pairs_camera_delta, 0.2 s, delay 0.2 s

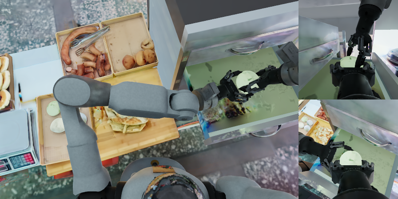R 371 -67 800, -23 5 97, 75 -63 20, 85. L 382 -68 800, 90 -30 32, 39 88 -28, 84. Camera 1241, 0 -31 -95

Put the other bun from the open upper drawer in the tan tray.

R: position x=+0 y=+0 z=+0 grip=+16 | L: position x=+0 y=-1 z=+0 rotation rx=+0.0 ry=-0.1 rz=-0.1 grip=-1
